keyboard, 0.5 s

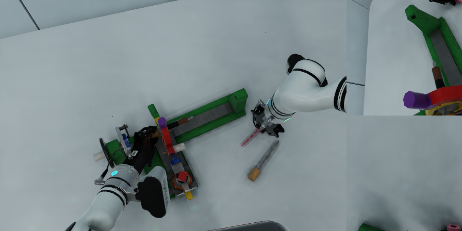R 223 1049 268, -3 100 2, 68 4 -73, 13. L -48 963 225, 31 62 72, 13 73 -68, 21. Camera 1063, 0 96 27, 100 0 0

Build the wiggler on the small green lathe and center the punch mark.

R> a9 r38 w1 i1 q9 x13 L> x21
